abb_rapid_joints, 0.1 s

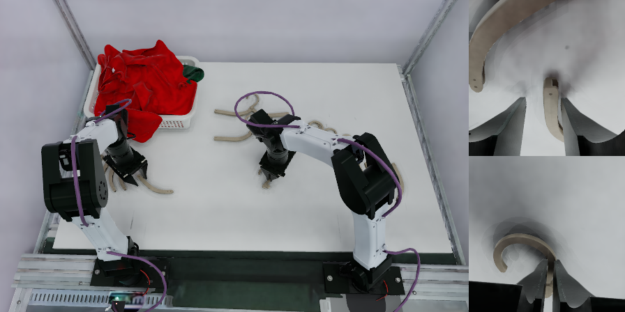R joints 38 115 81 -52 11 69, 292 -75 17, 15 -10 -98, -51 -86 1, 8. L joints 8 101 62 -49 -3 -41, 276 332 16, 0 5 -100, 76 -65 -4, 33. Camera -156 15 947, 48 2 -87, 3 -100 -1
T_ROB_R: MoveAbsJ [38.3,115.2,81.4,-52.3,10.6,68.7], vmax, fine, tool0;
T_ROB_R: g_MoveTo 7.9;
T_ROB_L: MoveAbsJ [8.3,101.3,61.5,-48.9,-2.5,-40.9], vmax, fine, tool0;
T_ROB_L: g_MoveTo 33.4;

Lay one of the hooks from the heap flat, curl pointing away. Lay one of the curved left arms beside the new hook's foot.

T_ROB_R: MoveAbsJ [38.3,115.6,81.9,-52.8,10.0,68.6], vmax, fine, tool0;
T_ROB_R: g_MoveTo 0.0;
T_ROB_L: MoveAbsJ [8.6,101.7,61.4,-49.1,0.3,-39.2], vmax, fine, tool0;
T_ROB_L: g_MoveTo 33.5;
